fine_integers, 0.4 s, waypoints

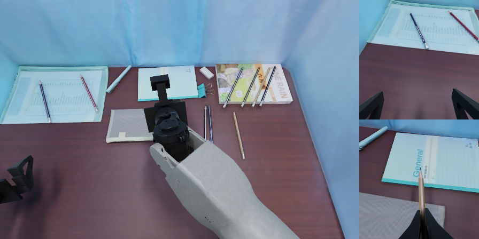R 521 -26 78, 75 15 -65, 20 -98 0, 6. L 352 342 90, 85 15 -51, 17 -99 0, 79. Camera 250 -69 553, 43 -1 -90, -1 -100 0
52058,-2628,7755,-27658,-2732,-12806,563,35225,34230,8959,-26442,-2272,-15147,7888

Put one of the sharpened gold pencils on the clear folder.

57010,12316,7987,-26772,-4712,-12550,0,35215,34216,8949,-26445,-2293,-15149,8040
